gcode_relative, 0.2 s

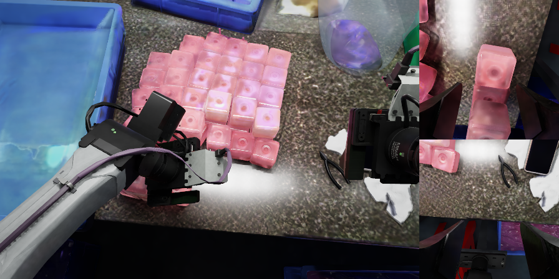R 280 -259 250, 51 2 -86, 5 -100 0, 72. L 266 74 95, 5 -39 -92, -100 -6 -3, 71. Camera 111 -11 705, 38 2 -92, 6 -100 0

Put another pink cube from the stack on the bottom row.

T1 G91 G1 X0.0 Y0.0 Z0.0 A0.0 B0.0 C0.0 S72.1
T2 G91 G1 X13.9 Y-3.3 Z10.1 A0.7 B-1.8 C7.6 S71.3
